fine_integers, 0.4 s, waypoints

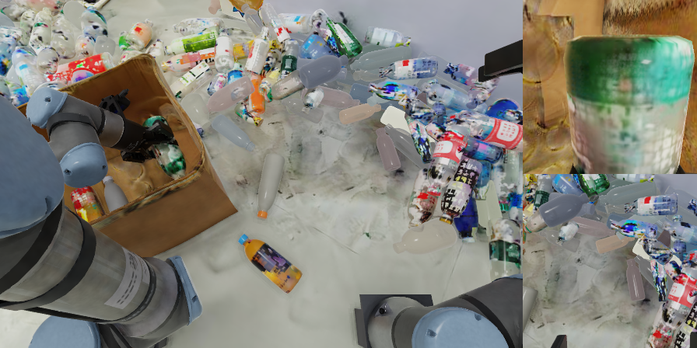R 372 -356 595, 43 0 -90, 2 -100 0, 88. L 448 260 208, 17 -45 -88, 40 -78 48, 59. Camera 74 6 937, 38 0 -92, 0 -100 0
37198,-35572,59540,30633,257,6946,8755,44815,25988,20841,25754,6026,855,5916

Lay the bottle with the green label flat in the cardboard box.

37199,-35572,59543,30633,257,6947,8760,46272,24328,7929,24920,6365,479,1904
